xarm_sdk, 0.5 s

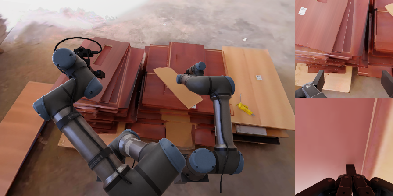R 870 -320 32, 38 26 -89, -52 85 3, 1. L 376 320 610, 46 0 -89, -1 -100 -1, 87. Camera -182 28 1285, 54 0 -84, 1 -100 0
right.set_servo_cartesian([870.0, -319.6, 32.2, 178.0, 27.6, -149.6])
right.set_gripper_position(5)
left.set_servo_cartesian([375.9, 319.9, 609.7, -179.6, -27.5, -0.6])
left.set_gripper_position(843)

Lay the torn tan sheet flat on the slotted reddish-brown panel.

right.set_servo_cartesian([869.5, -319.9, 32.0, 178.0, 27.6, -149.6])
right.set_gripper_position(0)
left.set_gripper_position(850)
